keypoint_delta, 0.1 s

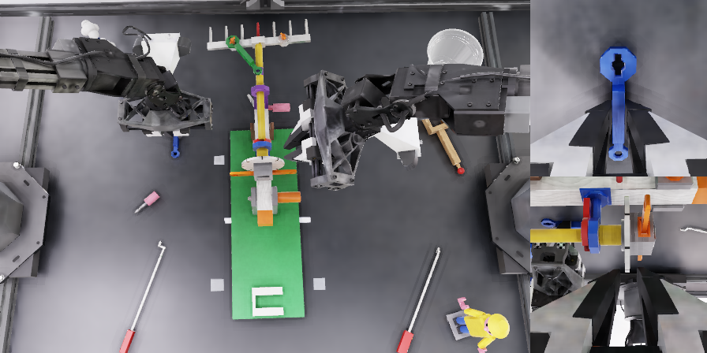R 27 629 227, -58 82 -1, 4 1 -100, 12. L -170 786 313, 0 100 -1, 100 0 1, 8. Camera 800, -1 96 29, 100 1 0

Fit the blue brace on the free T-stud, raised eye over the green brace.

R500500500500500504500500495 L500487500492500499507500499
